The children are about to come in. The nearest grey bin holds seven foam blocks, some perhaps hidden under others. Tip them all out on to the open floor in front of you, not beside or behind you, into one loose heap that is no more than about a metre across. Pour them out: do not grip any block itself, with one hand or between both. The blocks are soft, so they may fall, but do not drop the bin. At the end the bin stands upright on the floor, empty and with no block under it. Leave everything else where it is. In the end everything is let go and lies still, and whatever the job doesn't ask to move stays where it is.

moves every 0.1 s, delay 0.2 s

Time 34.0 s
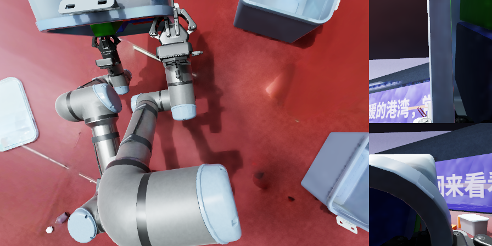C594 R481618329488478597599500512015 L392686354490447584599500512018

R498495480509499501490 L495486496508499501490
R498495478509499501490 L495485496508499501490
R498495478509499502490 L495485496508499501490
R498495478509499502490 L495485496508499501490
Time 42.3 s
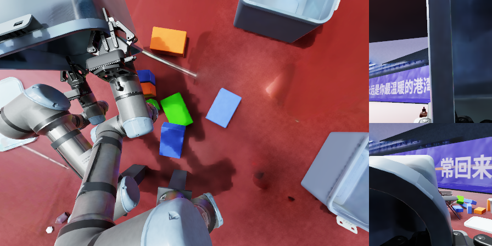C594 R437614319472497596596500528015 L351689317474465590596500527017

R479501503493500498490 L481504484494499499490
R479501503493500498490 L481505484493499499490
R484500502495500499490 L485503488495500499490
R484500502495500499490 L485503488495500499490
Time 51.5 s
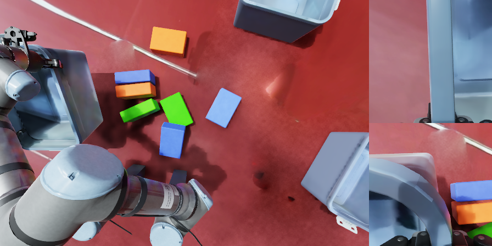C594 R353684305500599516600500499015 L270716233501588547600499500017

R500520493493501500490 L494499493494501502490
R500522492493501500490 L493499492494501502490
R500523492493501500490 L493500491494501502490
R500524492493501500490 L493500491494501501490
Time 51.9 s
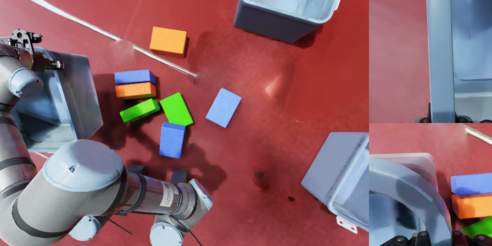C594 R353689304500599511600500499015 L269717231502591542600499499017

R500524491492501500490 L493500491493502501490
R500525491492501500490 L493500491493502501490
R500525491492501499490 L494501491493502501490
R500525491492501499490 L494501491493501501490
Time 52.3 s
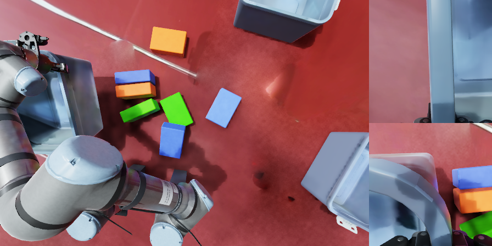C594 R353694302500600506600500498015 L268718229502593537600499499017

R500525491492501499490 L494502492493501501490
R500525491492501499490 L494502492493501501490
R500525491492501500490 L494502492493501501490
R500525491492501500490 L495502492493501501490
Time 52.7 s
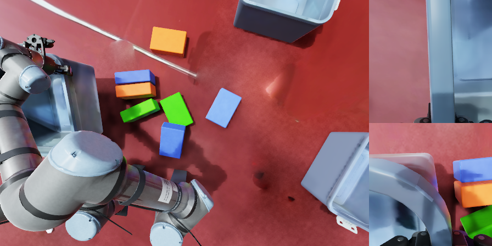C594 R353700300500600499600500497015 L267719226502595530600499497017

R500525491492501500490 L495502492493501501490
R500525491492500500490 L495502492494501501490
R500524491492500500490 L495502493494501501490
R500523491493500500490 L495502493494501501490
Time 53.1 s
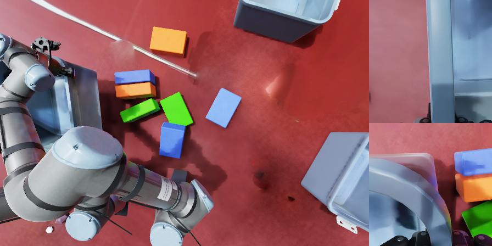C594 R352706298500600492600500496015 L266720223502597524600499497017

R500522491493500500490 L495501494494501501490
R501520492494500499490 L496501495495500501490
R501518492494501499490 L496501496495500501490
R501516493495501499490 L496500496496500501490
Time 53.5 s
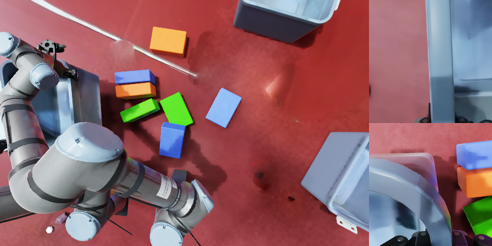C594 R352711297499599487600500496015 L266721221502598519600499496017

R501515493495501500490 L496500497496500501490
R501514493496500500490 L496500498497501501490
R501513494496500500490 L496500498
R501511494496500500490 L497500498498501501490
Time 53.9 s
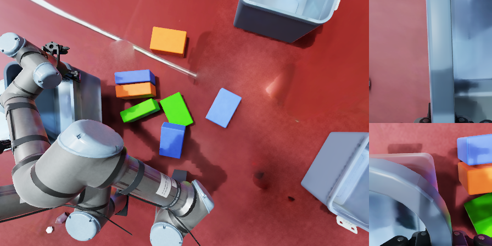C594 R352715295499599483600500496015 L265721220501599515600499496017

R500510495497500499490 L497499499
R501509495497500499490 L497499499498500501490
R501509495497500499490 L497499500
R501508496 L497499500498500501490
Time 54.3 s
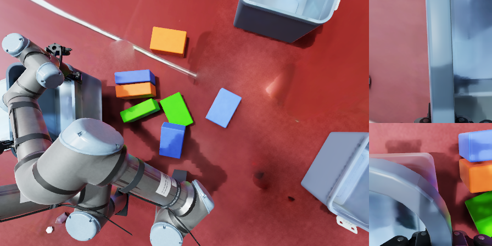C594 R352717294499598481600500496016 L265722219501599513600499496017

R501508496 L497499500
R501507496497500500490 L497499500
R501506496 L497499500499501501490
R501506496 L498499501
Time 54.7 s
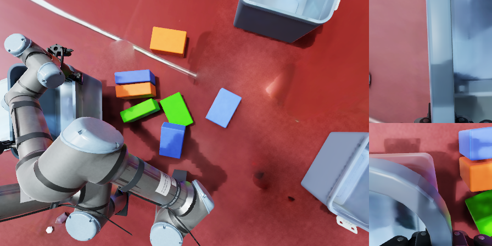C594 R352719294499598480600500496016 L265722218501599512600499496017

R501505496 L498499501499500501490
R501505497 L498499501
R501505497498500499490 L498499501
R501505497 L498499500499500500490
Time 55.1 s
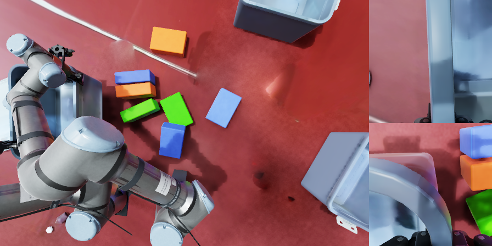C594 R352720293499598478600500496016 L264722218501599511600500496017

R501505496
R501506496498500499490 L499500500
R501506496 L499500499499500500490
R501506496498500500490
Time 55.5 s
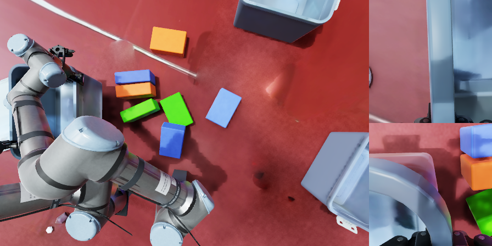C594 R352720293499597478600500495016 L264722218500600510600500496017

R501505496
R501504497
R501503497
R502502497
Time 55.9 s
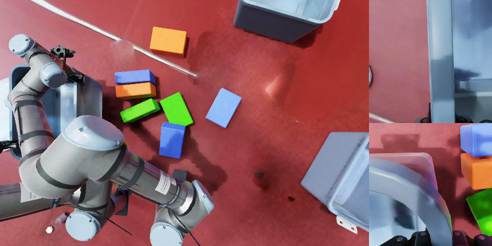C594 R351721293499597477600500495016 L264722218500600509600500496016

R502502498
R502502498
R501501498
R501501498
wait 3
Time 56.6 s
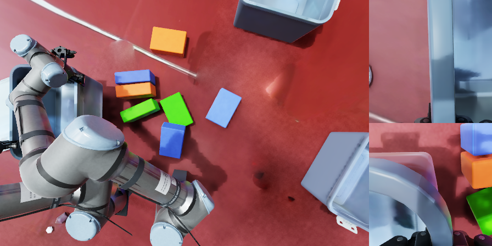C594 R352722292499597476600500495016 L264722218500600509600500496016

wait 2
R499506501 L500506500
R499512501 L500512500
R499517501 L500518500
R499521501 L500522500
R499523501 L500524500
R499523501 L501524500
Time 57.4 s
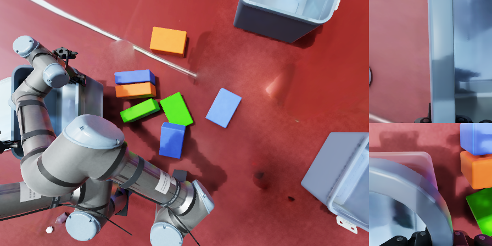C594 R352725292499597476600500495016 L264725218500600509600500496016

R499523501 L501525499
R499523501 L501525499
R499523501 L501525499
R499523501 L500524500
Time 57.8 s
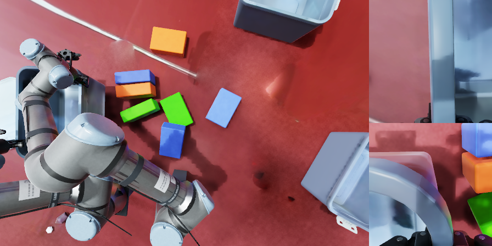C594 R352731292499597475600500495016 L264731218500600509600500496016

R499522501 L500523500
R499520501 L500521500
R498518501 L500519500
R498516501 L500517500
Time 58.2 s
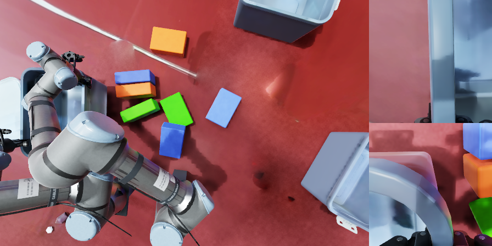C594 R352736292499597475600500495016 L264736218500600509600500496016

R498514501 L500516500
R498513501 L500514500
R498512501 L500513500
R498510501 L500512500
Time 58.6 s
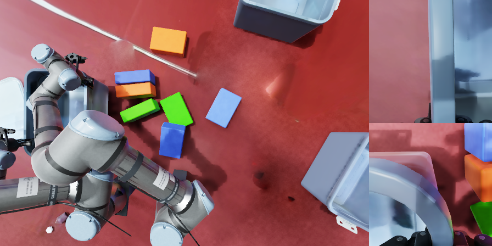C594 R352741292499597475600500495017 L264740218500600509600500496016

R498509501 L500511500
R498508502 L500510500
R498507502 L500509500
R498506502 L500508500
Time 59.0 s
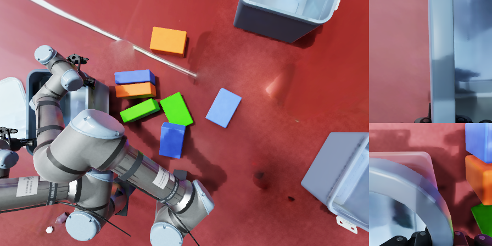C594 R353743292499597475600500495017 L264743218500600509600500496016

R498506502 L500507500
R498505502 L500507500
R498504502 L499506500
R498504502 L499506500
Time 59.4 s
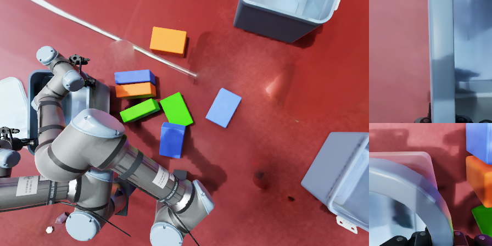C594 R353745292499597475600500495017 L264745218500600509600500496016

R498503502 L499505500
R498503502 L499505500
R498503502 L499504500
R498503502 L500504500
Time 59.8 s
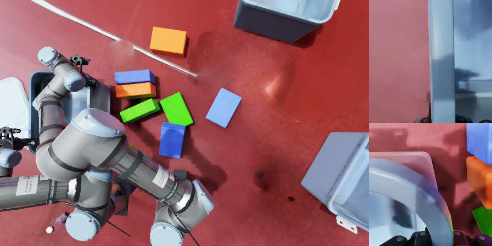C594 R353747292499597475600500495017 L264746218500600509600500496016

R498502502 L500504500
R498502501 L500504500
R498502501 L500504500
R498503501 L500505500
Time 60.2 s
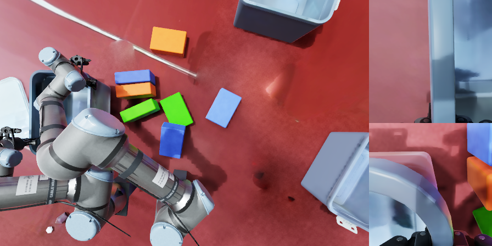C594 R353748292499597475600500495017 L264747218500600509600500496016

R498503502 L500505500
R498502502 L500504500
R498501502 L500503500
R497500502
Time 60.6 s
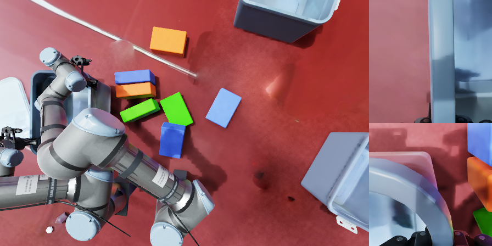C594 R353749292499597475600500495017 L264748218500600509600500496016

R497499502
R497499502
R498498501
R498498501
R498498501
R498498501
R498498501
R498498501
R498498501
R498498501
R498498501500500500528 L500500500499500500528
R498498501500500500528 L500500500499500500528
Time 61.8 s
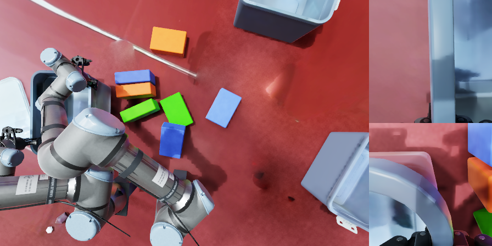C594 R353749292499597475600500495017 L264749218500600509600500496016

R498498502500500500532 L500500500499500500533
R497497502500500500532 L499499500500500500533
R498492503501500500531 L499493499500500500527
R499487502501500500516 L499488499500500500513
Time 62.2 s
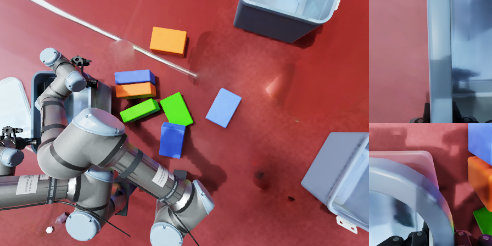C594 R352749292499597475600500496037 L264748218500600509600500496039

R500481502501500500505 L499482499500500500505
R499476502 L499477499
R500474501 L500476499
R500474501500500500517 L500475499500500500518
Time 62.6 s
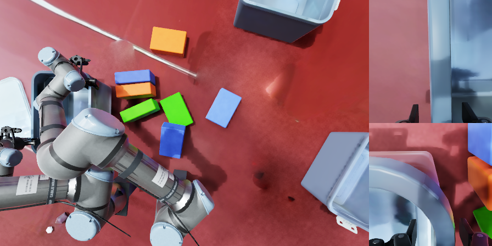C594 R352746292500597475600499496054 L264746218500600509600500496052

R500473501500500500518 L500474499500500500518
R500473501500500500518 L499474499500500500518
R500472501500500501518 L499474499500500500517
R500472501500500501507 L499474499
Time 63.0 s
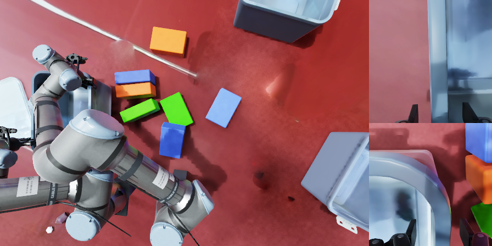C594 R352740292500597475600499496064 L264740218501600509600500496066

R500478501 L500480499
R500479501501500500517 L500480499500500500517
R500478501501500500517 L500479499500500500517
R500476501501500500517 L500477499500500500518
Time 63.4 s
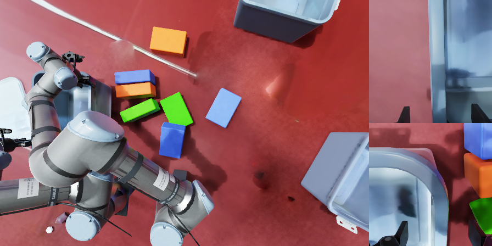C594 R352735292499597475600500496071 L264735218501600509600500496070

R500474501501500500517 L500476499500500500517
R500475501500500500506 L500477499
R500481501 L500482499
R500487501 L500488499
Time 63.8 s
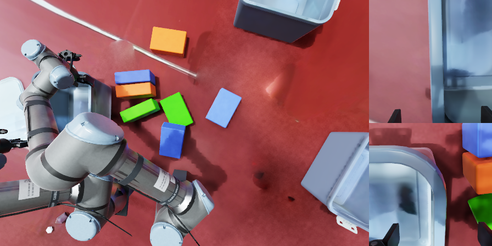C594 R352730292500597475600499496088 L264730218501600509600500496088

R499491502 L500493499
R499494502 L500496499
R500496502 L499498499
R500497501
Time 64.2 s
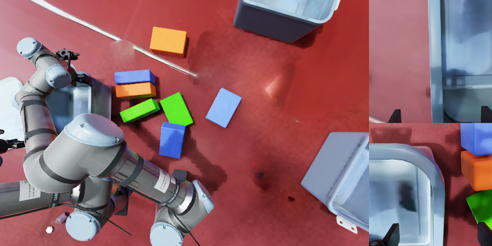C594 R352727292500597475600499496088 L264727218501600509600500496088

hold
hold
hold
R501502500
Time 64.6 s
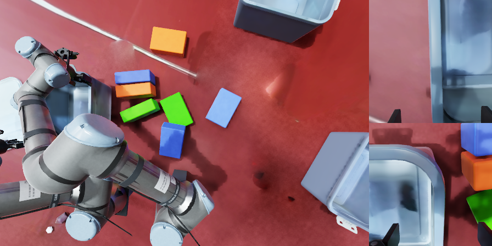C594 R352726292499597475600500496088 L264727218501600509600500496088

R500502500
hold
hold
hold
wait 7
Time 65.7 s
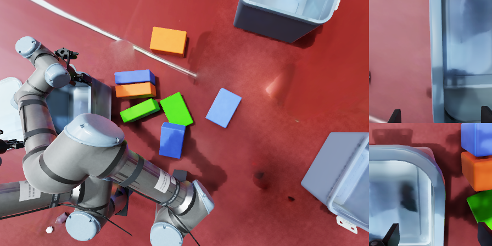C594 R352726292499597475600499496088 L264726218500600509600500496088

hold
hold
hold
hold
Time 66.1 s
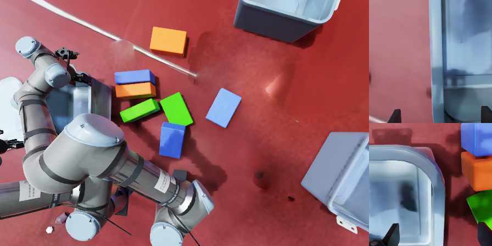C594 R352726292500597475600499496088 L264727218501600509600500496088

hold
hold
hold
hold
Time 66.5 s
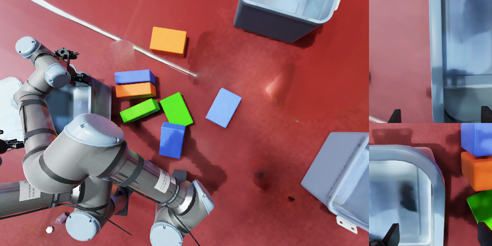C594 R352726292500597475600499496088 L264727218501600509600500496088

done
